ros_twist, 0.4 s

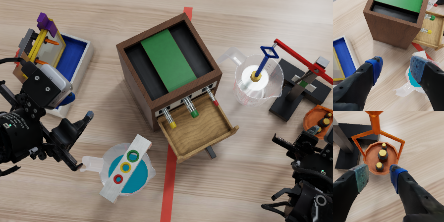R 343 -274 91, 75 -30 -59, -38 -93 0, 26. L 296 142 230, 58 -46 -67, -61 -79 1, 35. Camera 132 -12 818, 28 4 -96, 13 -99 0

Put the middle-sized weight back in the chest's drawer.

right_twist: {linear: {x: 0.015, y: -0.007, z: -0.025}, angular: {x: -0.01, y: 0.01, z: -0.05}}
right_gripper: {position: 0.026}
left_twist: {linear: {x: 0.000, y: 0.000, z: 0.000}, angular: {x: 0.00, y: 0.00, z: 0.00}}
left_gripper: {position: 0.035}
